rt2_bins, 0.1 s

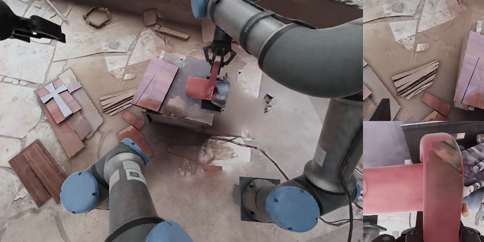R 497 -101 123, -74 12 -66, -20 -98 5, 26. L 373 369 412, 46 0 -89, 2 -100 1, 88. Camera 66 0 758, 30 4 -95, 7 -100 -2

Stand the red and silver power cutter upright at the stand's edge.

0 129 128 127 129 130 128 255 128 128 128 128 128 128 0
